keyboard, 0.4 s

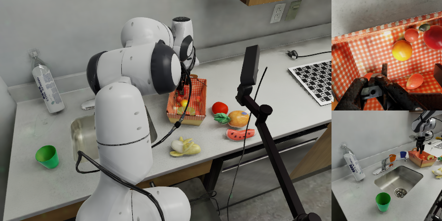R 86 761 847, 8 100 -3, 36 0 93, 70. Camera 881, 0 73 68, 100 0 0

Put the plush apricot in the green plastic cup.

> d3 f20 s3 x8
